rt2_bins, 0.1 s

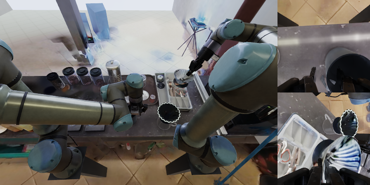R 437 -350 280, -27 46 -85, -43 73 53, 6. L 259 -8 103, 0 -2 -100, 8 100 -2, 44. Camera -106 -4 772, 63 -3 -78, -3 -100 1

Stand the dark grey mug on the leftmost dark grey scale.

0 128 128 128 128 128 128 254 128 128 127 128 128 128 127
